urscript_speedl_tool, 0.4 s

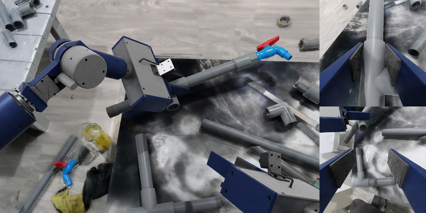R 76 510 107, -46 70 55, 82 57 -5, 54. L -7 599 322, 60 77 20, 33 -1 -94, 32. Camera 661, -9 91 40, 100 9 0

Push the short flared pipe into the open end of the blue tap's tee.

speedl(in_tool([0.000, 0.000, 0.000, 0.00, 0.00, 0.00]), a=5) # right
rq_move(94) # right
speedl(in_tool([-0.037, -0.014, 0.033, -0.11, -0.13, 0.46]), a=5) # left
rq_move(255) # left
